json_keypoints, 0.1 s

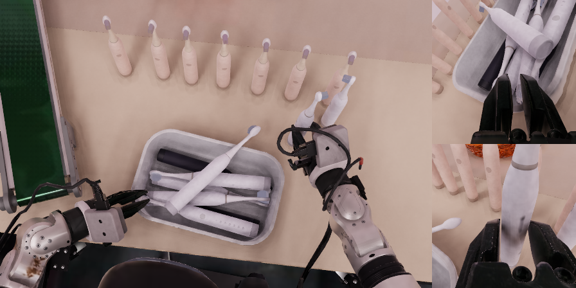R 371 -134 100, 82 46 -34, 47 -88 -5, 24. L 212 108 78, 57 -73 -37, -79 -37 -48, 8. Camera 71 -41 972, 27 5 -96, 18 -98 0
{"right": {"points": [272.0, -189.1, 140.7, 360.4, -114.9, 101.2, 380.9, -153.5, 98.9]}, "left": {"points": [144.0, 196.0, 123.2, 201.1, 102.9, 71.5, 223.5, 113.4, 85.1]}}

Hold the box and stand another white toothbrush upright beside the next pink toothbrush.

{"right": {"points": [270.2, -184.1, 130.1, 370.4, -124.8, 99.2, 379.0, -142.9, 99.0]}, "left": {"points": [142.3, 197.3, 119.8, 197.7, 104.9, 64.9, 221.1, 115.5, 78.4]}}
